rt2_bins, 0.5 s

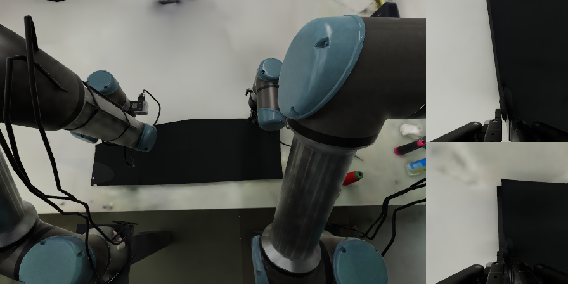R 491 -169 64, -1 0 -100, -100 -3 1, 9. L 446 301 61, 0 0 -100, -100 -3 0, 10. Camera 82 2 948, 32 -1 -95, 1 -100 2

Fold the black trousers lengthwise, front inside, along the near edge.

0 130 128 124 128 128 128 255 129 127 125 128 128 128 255
